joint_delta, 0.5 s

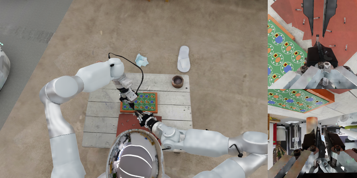R joints 8 37 -77 122 -109 3 -32, 447 15 417, 64 60 -48, -68 73 0, 14. L joints -47 -74 108 -69 -55 -23 65, 462 29 414, -35 -33 -88, -68 73 0, 1. Camera -29 -4 1602, 46 3 -89, 5 -100 -1

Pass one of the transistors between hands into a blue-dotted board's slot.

R500503500496500500501486 L500500499498500500500499
